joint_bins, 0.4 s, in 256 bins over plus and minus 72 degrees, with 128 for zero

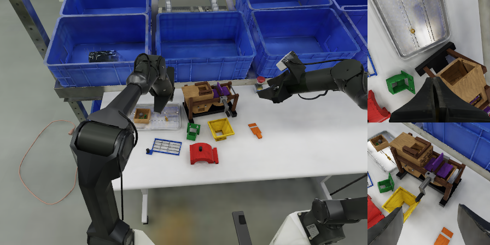R joints -7 77 -63 49 52 -70, 357 -194 252, 56 53 -64, 69 -73 0, 59. L joints -22 106 -94 -5 58 -86, 423 118 176, 36 -19 -91, 84 -36 41, 0. Camera -137 126 733, 62 -7 -78, -11 -99 0

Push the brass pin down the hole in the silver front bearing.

128 128 128 128 128 128 154 129 130 135 132 112 178 38
